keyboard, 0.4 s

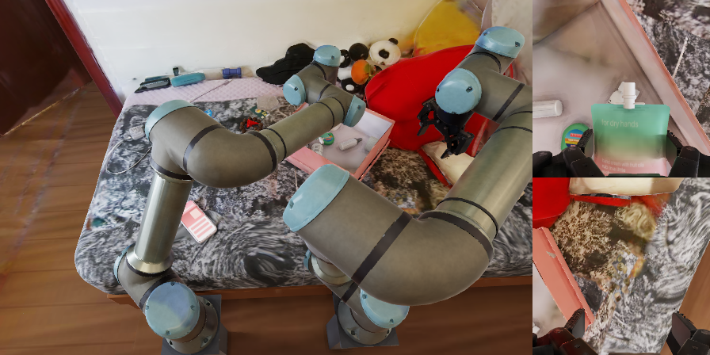R 437 664 553, -1 100 0, 41 0 -91, 88. L 157 836 774, 0 100 0, -95 0 -33, 73. Camera 980, -2 82 57, 100 3 0

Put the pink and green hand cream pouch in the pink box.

L> d72 f58 s42 x41
